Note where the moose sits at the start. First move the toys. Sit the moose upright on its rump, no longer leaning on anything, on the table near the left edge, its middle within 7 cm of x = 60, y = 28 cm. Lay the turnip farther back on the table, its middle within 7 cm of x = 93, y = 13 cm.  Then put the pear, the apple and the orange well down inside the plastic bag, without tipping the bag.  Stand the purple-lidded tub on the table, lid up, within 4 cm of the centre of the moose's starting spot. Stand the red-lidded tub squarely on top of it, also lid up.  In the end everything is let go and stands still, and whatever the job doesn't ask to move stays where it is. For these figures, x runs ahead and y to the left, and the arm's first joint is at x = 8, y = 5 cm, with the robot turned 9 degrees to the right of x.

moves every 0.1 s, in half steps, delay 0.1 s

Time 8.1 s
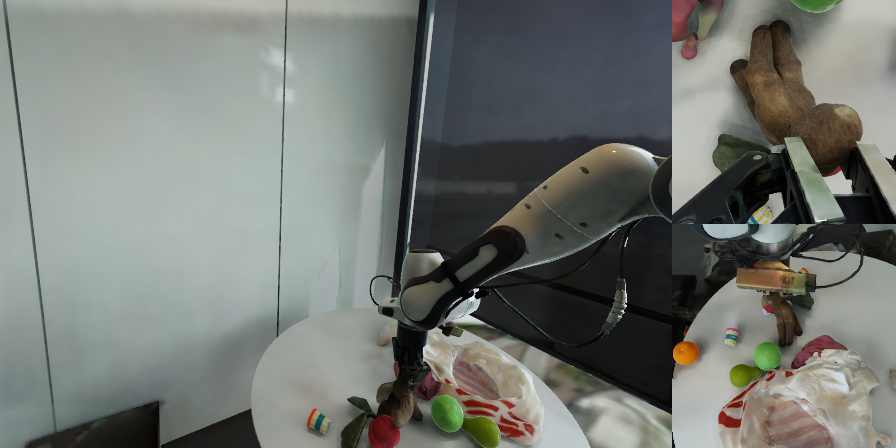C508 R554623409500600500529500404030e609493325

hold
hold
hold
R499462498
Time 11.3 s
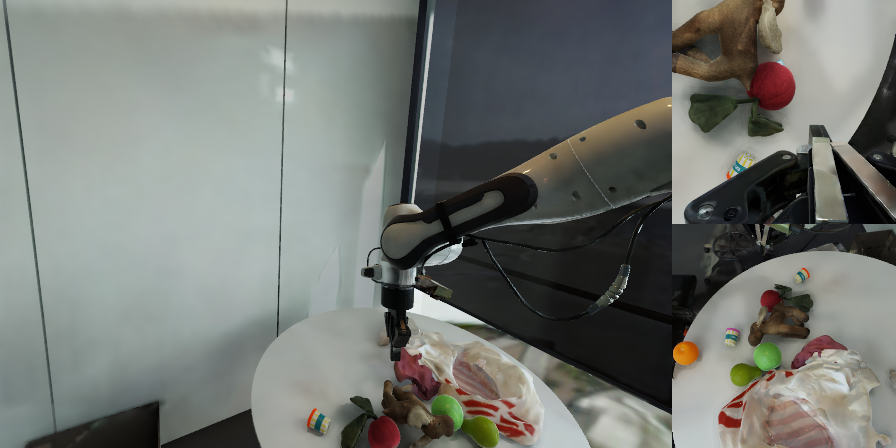C508 R542597395504599486503486401001e610490316

R551530502507560508540
R558532498505572513540
R556530494503578514540
R554526491502582517540
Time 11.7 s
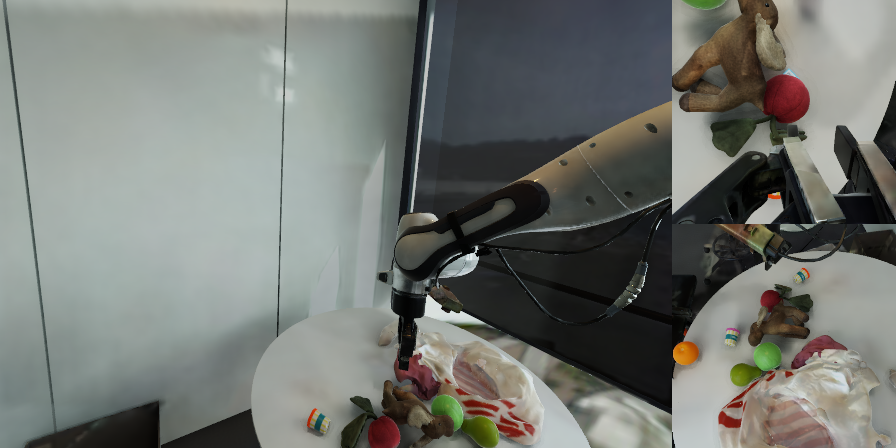C508 R548602397497599490475489404037e613488313

R548522492500582516540
R545520491496582518537
R542518493494582519528
R540518494493582520518
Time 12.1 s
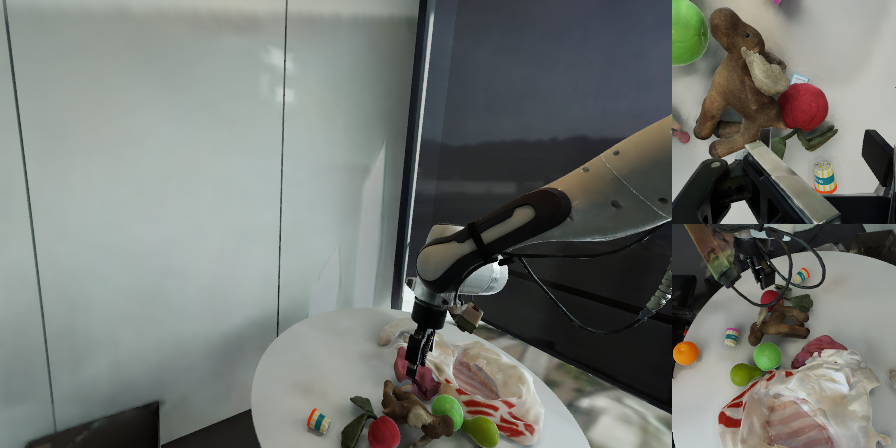C508 R555606397486599494439486422075e616487308

R538518495490582519508
R538518495488582520500
R537518496485580522500
R535516497483580523500
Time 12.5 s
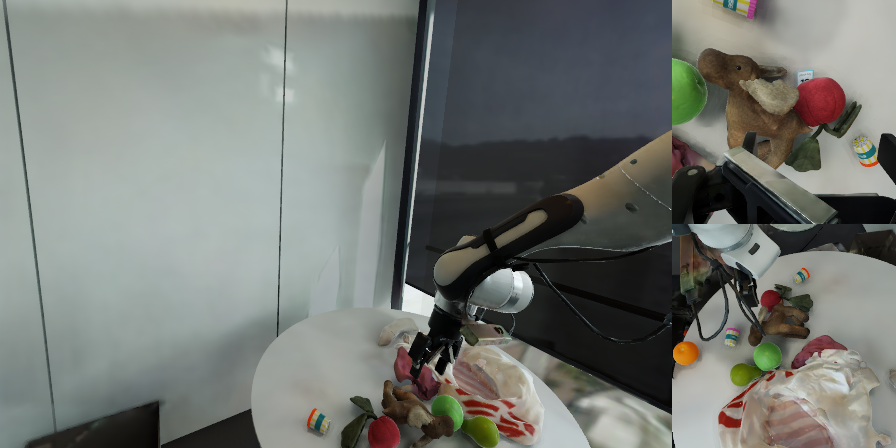C508 R561610397474597498414476455088e619486305

R536516499479580525500
R534516500479578523500
R534516500475576525500
R532514501473576526500
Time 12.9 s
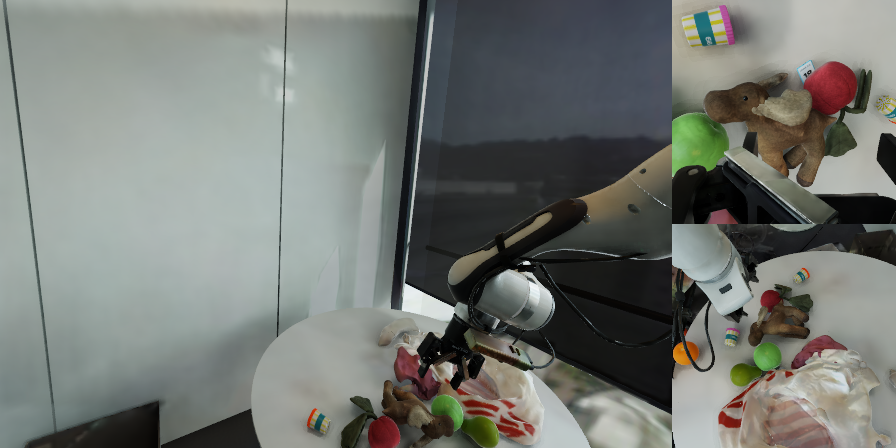C508 R567614397463593502407463496088e620486303

R531514503472574527500
R531514503470574528500
R531514506468572529500
R531516506466572530500
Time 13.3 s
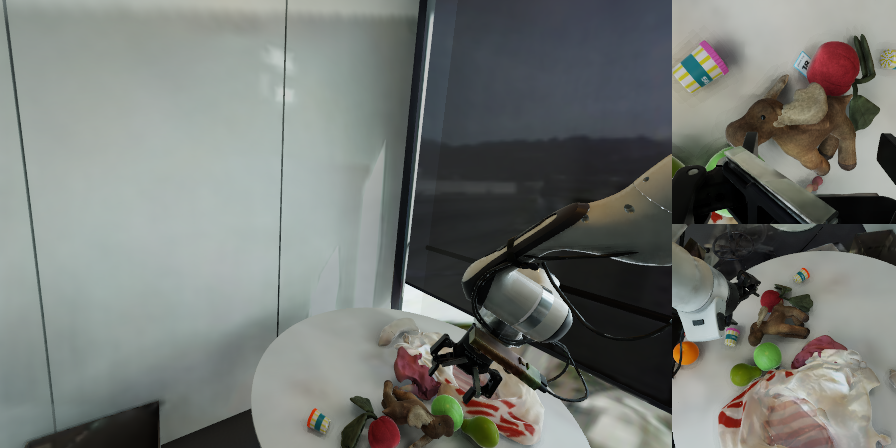C508 R573617397452588506419454536088e621486304

R531518506463570532500
R531522506459568534500
R530524509456564536500
R531526510455562538500
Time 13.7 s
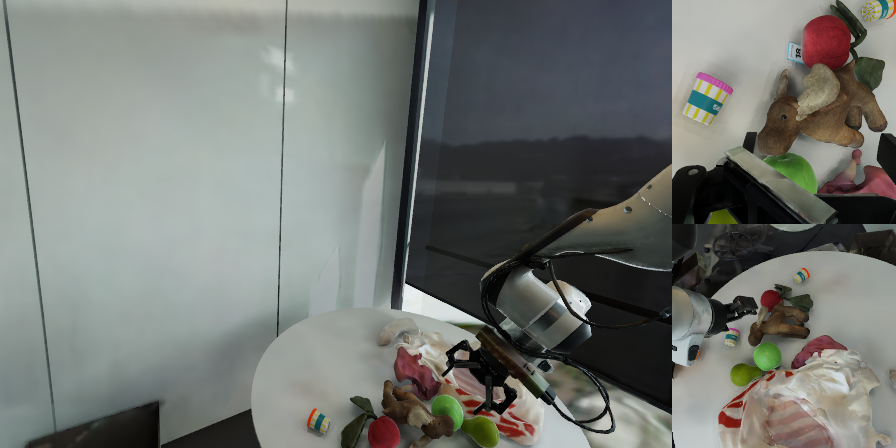C508 R581621397442581511450454574088e623486306

R535530513453562539500
R538536516451560540500
R533546518459548534500
R525554525468536529500
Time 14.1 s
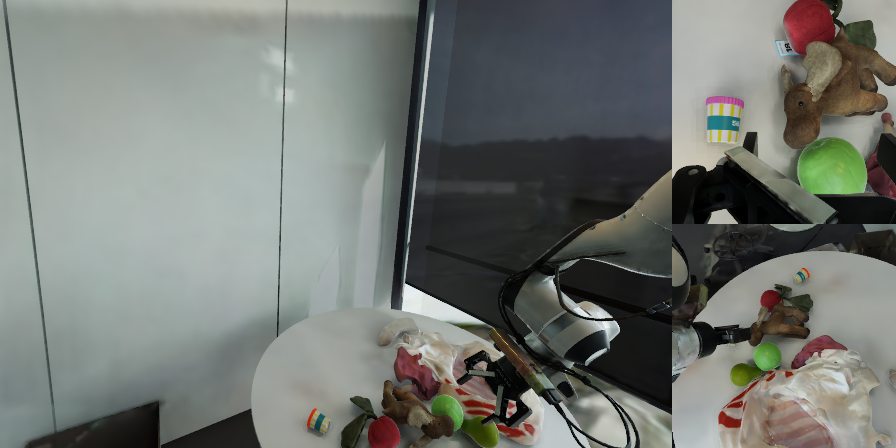C508 R588625396434574513479466592088e624487311

R508540527481522520500
R496524530490512515500
R487508530495504512500
R484496529499502510500
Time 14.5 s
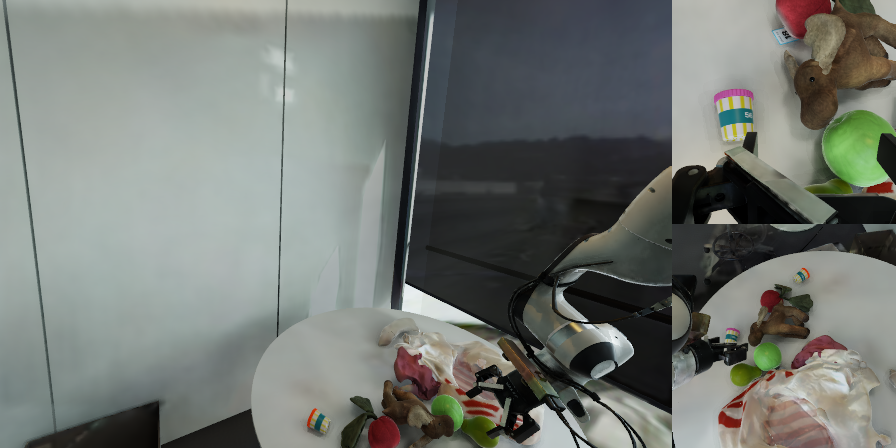C508 R592632396431571514493475596088e624489319

R485492527500502509500
R487492526500502509500
R490496519499502507500
R495500512
